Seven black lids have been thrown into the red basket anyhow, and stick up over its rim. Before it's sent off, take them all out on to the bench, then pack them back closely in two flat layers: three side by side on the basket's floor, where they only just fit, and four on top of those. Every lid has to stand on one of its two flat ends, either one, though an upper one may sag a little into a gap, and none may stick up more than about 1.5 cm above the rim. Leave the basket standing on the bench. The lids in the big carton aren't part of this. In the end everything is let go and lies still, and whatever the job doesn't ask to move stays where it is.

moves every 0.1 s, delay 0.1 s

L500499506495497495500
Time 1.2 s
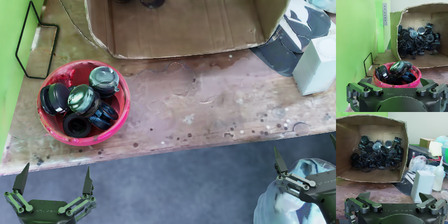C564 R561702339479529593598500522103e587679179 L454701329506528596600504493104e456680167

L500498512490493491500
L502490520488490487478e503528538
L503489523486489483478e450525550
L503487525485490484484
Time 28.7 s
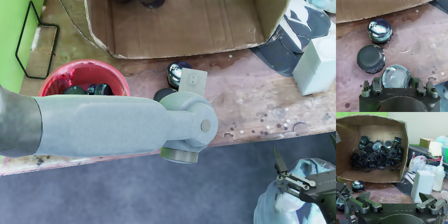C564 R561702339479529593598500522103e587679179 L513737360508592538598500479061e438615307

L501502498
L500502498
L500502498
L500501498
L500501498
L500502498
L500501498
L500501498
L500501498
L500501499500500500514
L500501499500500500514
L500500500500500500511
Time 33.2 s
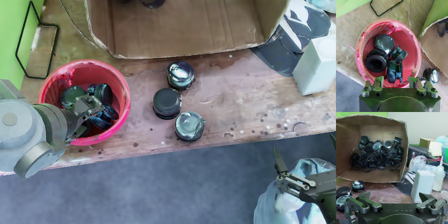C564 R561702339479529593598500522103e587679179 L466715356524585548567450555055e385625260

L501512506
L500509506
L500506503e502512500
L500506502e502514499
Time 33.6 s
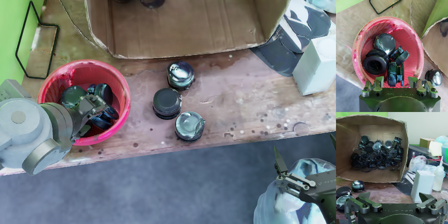C564 R561702339479529593598500522103e587679179 L466719359524585548567450555055e387629262

L501507502
L501507504
L501507504
L501505503
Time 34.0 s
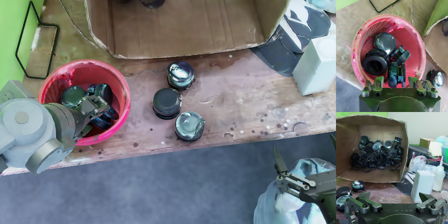C564 R561702339479529593598500522103e587679179 L467722360524585547567450555055e388633262

L500503501500500500470e502509499
L499502501500500500470e501508498
L499502500500499500480
L499501500500499501487
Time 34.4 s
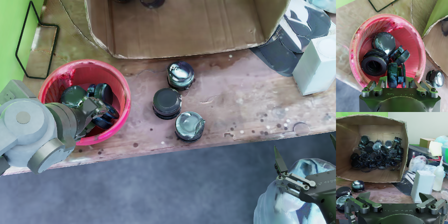C564 R561702339479529593598500522103e587679179 L467722360525584548566450555039e388635262

L499501500500500501487
L499501500499500501487
hold
hold
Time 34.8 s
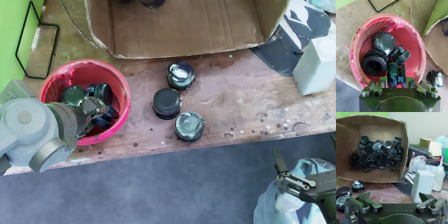C564 R561702339479529593598500522103e587679179 L467722360524585547567450555039e389635262

hold
hold
L499488500
L499476500
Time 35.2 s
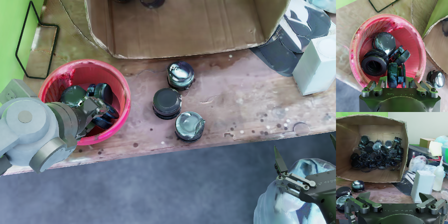C564 R561702339479529593598500522103e587679179 L467722360523585547567451556039e388635262

L501459502
L504450502e496498492
L504466503e498503493
L504488501
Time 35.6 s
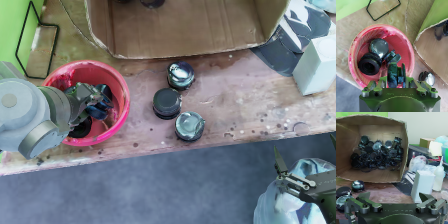C564 R561702339479529593598500522103e587679179 L466708360523585547567451557039e387632260

L501501498
hold
L502499500
L502499500
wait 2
L516499501503501496490
L531499502506500493490
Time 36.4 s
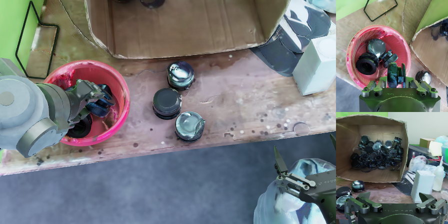C564 R561702339479529593598500522103e587679179 L468707360524584548566450555039e387634260

L551501501508500488490
L565500501510501485490e513537501
L569506500510501485490e518546500
L570510500510500484490
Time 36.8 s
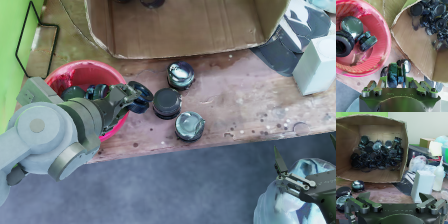C564 R561702339479529593598500522103e587679179 L489707361538572558556432548039e391643261

L566517500510500484490
L563522501509500485490
L560531499508500486490e536551497
L559531501509499486490e542553493
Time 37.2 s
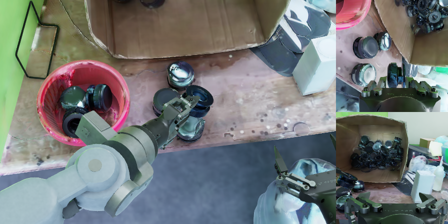C564 R561702339479529593598500522103e587679179 L517712361554552567538415535039e402660262

L538543500505499490490
L517550502502499496490
L501540503
L500525500e510511494
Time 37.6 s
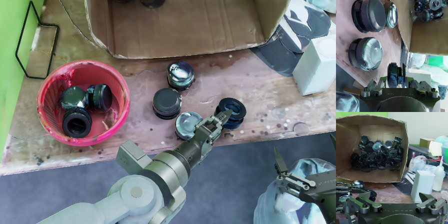C564 R561702339479529593598500522103e587679179 L532727360559540570527408529039e414675259

L498509502e505506495
L499503501
L499500501
hold
